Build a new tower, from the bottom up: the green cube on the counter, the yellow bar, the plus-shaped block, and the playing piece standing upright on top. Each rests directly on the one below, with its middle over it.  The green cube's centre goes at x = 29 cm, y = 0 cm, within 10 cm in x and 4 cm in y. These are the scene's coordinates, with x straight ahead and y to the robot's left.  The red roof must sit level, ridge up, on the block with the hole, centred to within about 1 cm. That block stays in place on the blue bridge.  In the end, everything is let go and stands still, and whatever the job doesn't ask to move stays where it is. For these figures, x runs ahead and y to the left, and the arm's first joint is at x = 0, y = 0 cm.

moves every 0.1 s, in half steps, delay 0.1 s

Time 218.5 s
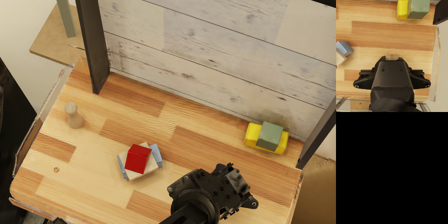C566 R519686301510596527405501532024

R501516496
R501508498
hold
hold
hold
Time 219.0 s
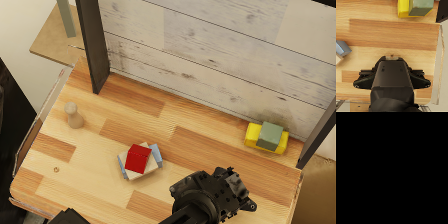C566 R519688301510596527405501532024

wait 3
R505506497
R505512497
R505510497
R500504500499500502521
R500502500499502502521
R500502500500500500513
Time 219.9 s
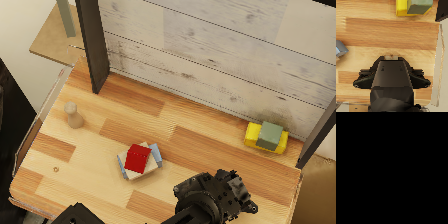C566 R520689300510596527405501532037

hold
hold
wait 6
R512458511505500495500
R519418522509500490500
R532410535509498490512
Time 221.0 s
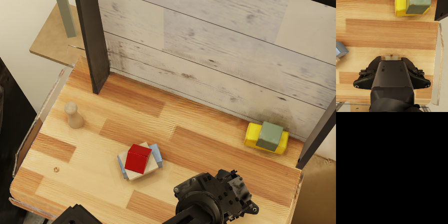C566 R521687301511596527406501534044

R537420547506496493512
R539454549498498501506
R543474550492500506500
R525492529490500506500
R521496522
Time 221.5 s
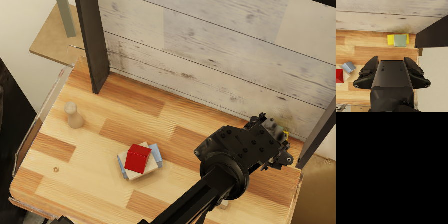C566 R530672312511595529406501533055

R522490526
R522490526
R517498521
R514504516
R511504513
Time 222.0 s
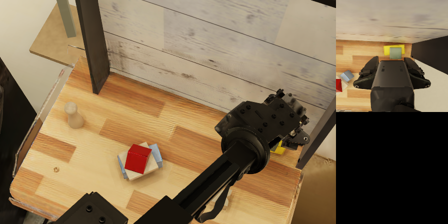C566 R535671318511595529406501533055

R508502508498498499500
R505506505
R505512503499500498500
R503512505
R501512502
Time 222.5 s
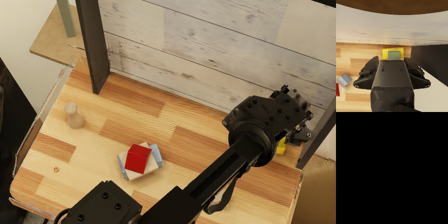C566 R536673320510596527406500534055

R503506505
R501502504
R501498504
R501496504
R501496502
R501496502
R502498501
hold
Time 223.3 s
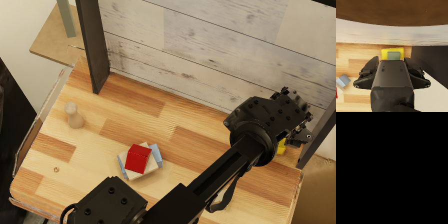C566 R537675320510596527406500534055

hold
hold
R499510504502498501500
R500518506
R497522505499498502500
R495520505
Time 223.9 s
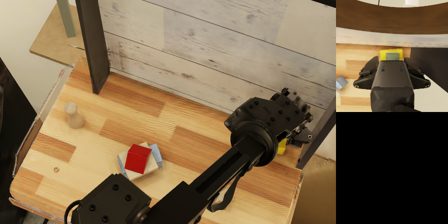C566 R537677320511596527406502533055

R497518505499496502500
R496514507
R494516509
R494514509
R494510507
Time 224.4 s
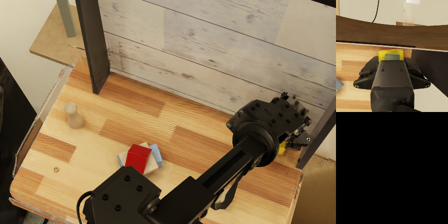C566 R538680321511596526405502531055

R495504505
R495502505
R495502505
R495500505
R497500505
R495502503
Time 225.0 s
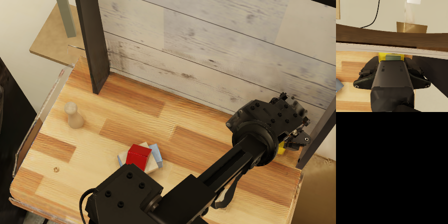C566 R538681321510596526405501531055

R497500503
hold
hold
R498500499502498501465
R498500499502498501465
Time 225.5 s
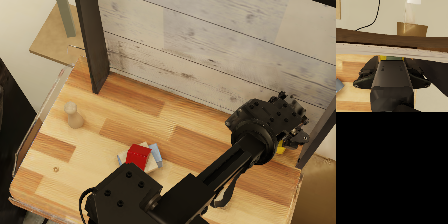C566 R537681322510596527405501531048

R501502498500500500479
R499500498500500500492
R499500498499500502492
R501500498500500500492
R499464504503500495490
R498430506504502491490
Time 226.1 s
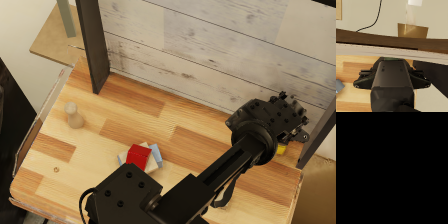C566 R537681322510596528405501530029

R469440508506502493490
R439466505505498495490
R451490500
R458508495496496499490
R451524489494498500490
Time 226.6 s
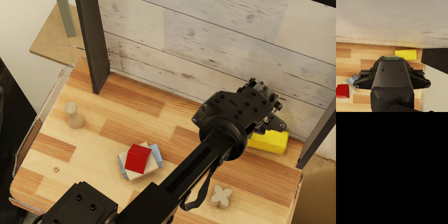C566 R528674323511595530405501532029

R438532486493496502490
R453520492
R464514495
R466514497
R472510497
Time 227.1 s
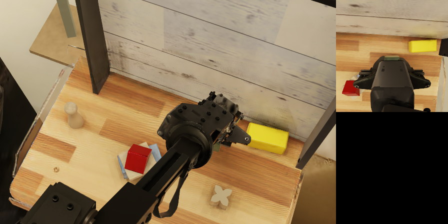C566 R517680321510596527405500532029

R482510499498498499490
R488516497
R489518495
R491516496496498499490
R495512497
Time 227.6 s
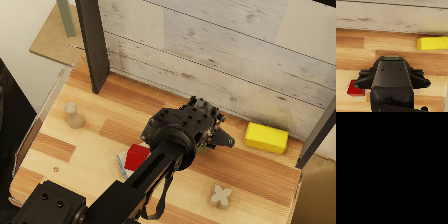C566 R513683321510596528405501531029

R499512498
R499514498
R499518498
R499520498
R499512498
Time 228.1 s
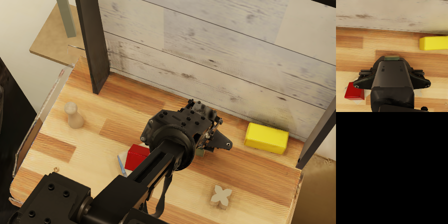C566 R512686321510596527405501531029

R497506497
hold
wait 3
R498506499
R498512499
R496512499
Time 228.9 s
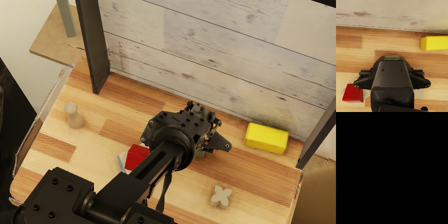C566 R512688321510596527405501531029

R498506499499502502521
R498500499499500502521
R501500498500500500513
hold
hold
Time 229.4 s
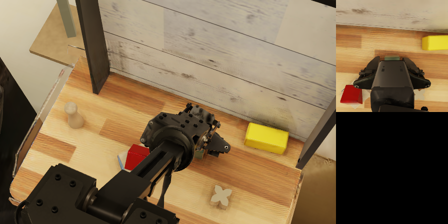C566 R512689321510596526405501531049

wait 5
R505456512505500497500
R510414523512498493500
R527422517512516495508
R539446508507532498508
R538492487493534502500
R539518477486536505500
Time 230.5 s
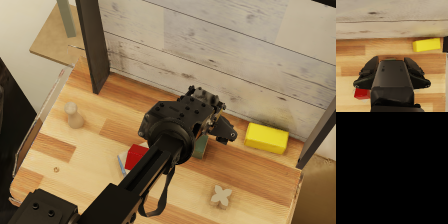C566 R515678323514595529410501543056

R543518484491536504500
R545514493495536503500
R549512496496536501500
R547516496496536499500
R540520498496534499500
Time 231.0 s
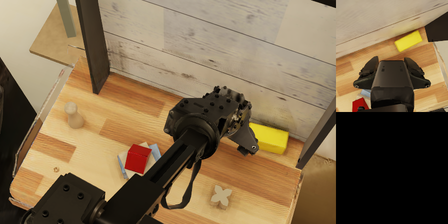C566 R525680321520596521428500570056

R530522497496530501500
R521518497498520499500
R516514500498524499500
R515512500498532499500
R511508499498520499500
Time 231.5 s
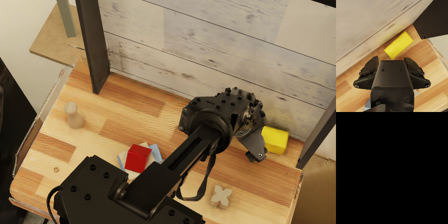C566 R530685321523596514448499586056

R506510500498506499500
R507512504
R507514504
R509514504
R507508504501500498500
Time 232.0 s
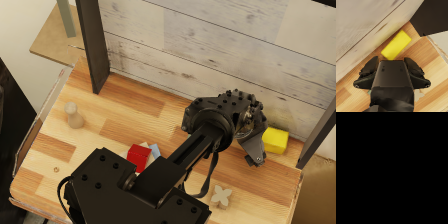C566 R530688321522597511453500588056

R506502502
R503500503
R506500502
R506500502
R506500502
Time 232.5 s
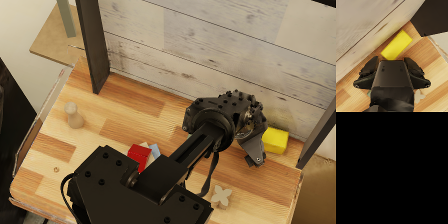C566 R530689321522597511453501588056

hold
hold
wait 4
R506502502
R512504501498500499500
R513504499
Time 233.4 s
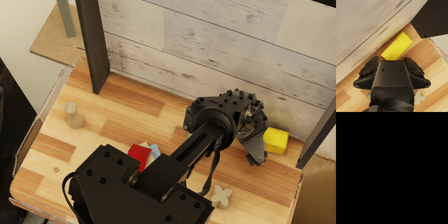C566 R531689322523597511453501588056

R510504494
R512504493499502504500
R508504494
R506502493
R499502496
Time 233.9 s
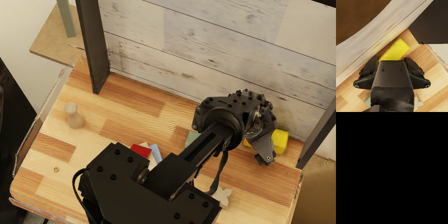C566 R534690322524596511453501588056

hold
hold
hold
R499502496
hold
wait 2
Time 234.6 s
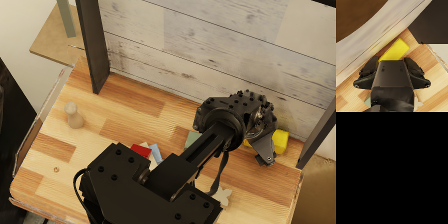C566 R534690321523597511453501588056

R498500493500504500500
R497498489499506498500
R497496487499506498500
R495498486499504498500
R493498486499506498500
R495494488501504498500
R497494489501504498500
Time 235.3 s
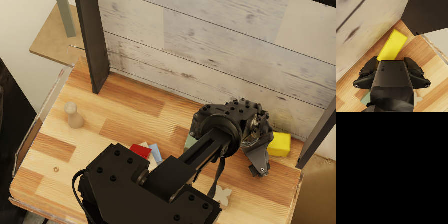C566 R532692318522597507460502591056

R497494489501506498500
R498492491501504496500
R499494489501504496500
R499494487
R500494492501502496500
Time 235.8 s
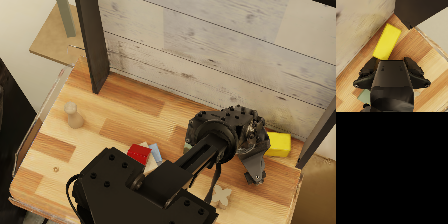C566 R531692315522597506464502593056

R503492488
R504492486
R503494488
R504492491
R505492489501496496500
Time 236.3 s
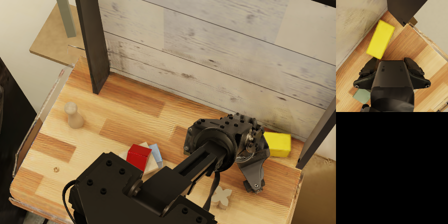C566 R531692312522597505466503594056

R507490489503496497500
R507490489503496497500
R507490496
R506490502503498495500
R503492503
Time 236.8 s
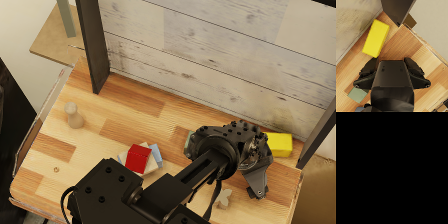C566 R532691310523597507465502594056

R503492503
R502494501
R502494501
R502494501
R501494502
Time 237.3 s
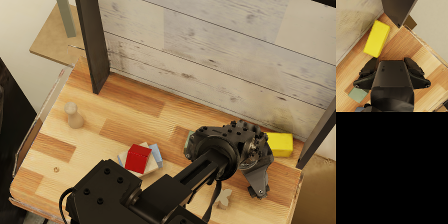C566 R532690310524597507464502593056

hold
hold
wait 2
R495500503
R488500505501502498500
R486500507
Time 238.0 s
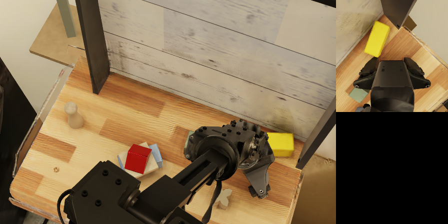C566 R532690310525596507466502594056

R485498511501500498500
R482500512501502498500
R488500507
R492498508501500498500
R495494511501502496500
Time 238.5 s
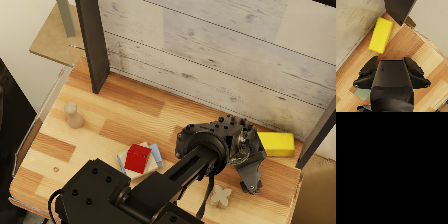C566 R530689311528596508468502595056

R494492515501502496500
R496494514
R496498515501500498500
R497498518501504496500
R497500518
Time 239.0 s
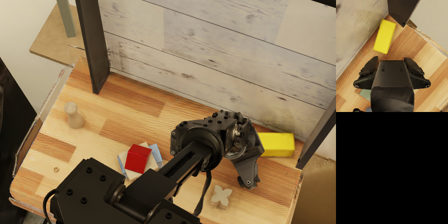C566 R530688314531595509472500596056

R498500516501500498500
R500496515501504496500
R498498514
R498500514499502498500
R500502515499504498500
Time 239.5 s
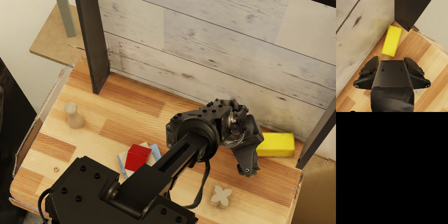C566 R530686318534593511474498597056

R501502513
R503504513499504498500
R505504512499506498500
R502506509
R503508505496502499500
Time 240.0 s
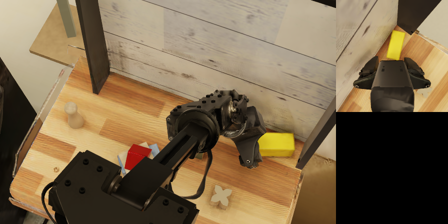C566 R532685321537592511479497598056

R508510502495504497500
R506510500
R507510498
R509508496
R514508495
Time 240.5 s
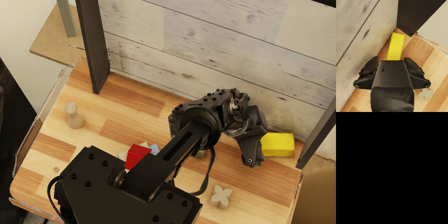C566 R533687321539592509480498598056

R514508495498498501500
R512508493
R512508493
R512510495
R512508495
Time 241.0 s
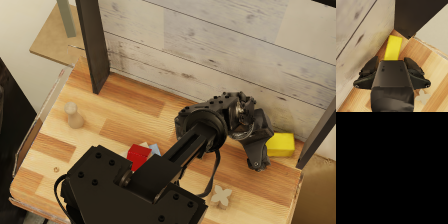C566 R535687319539592508479501598056

R509510496
R507510498499500504500
R504508499
R502506501
R501506502
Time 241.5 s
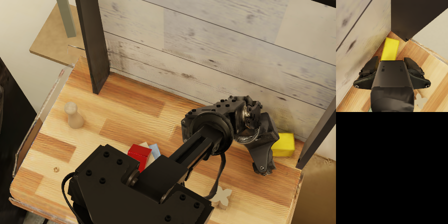C566 R537688318538592507478502598056

R501506502
R501506502
R501504498
hold
hold
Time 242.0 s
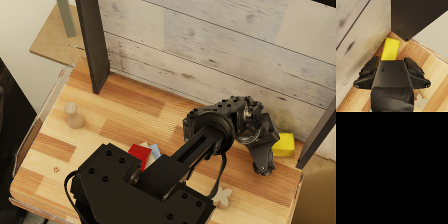C566 R537689318538592506479502598056

hold
R499500502500500500463
R500502500500500500463
R500500500500500500477
R500500500500500500491
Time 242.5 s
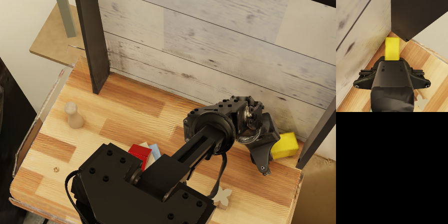C566 R537689318537592507479502598028

R500500500500500500491
R500500500500500500491
R492464506505498497490
R483432510510496494490
R479412509507498496490
R480406507
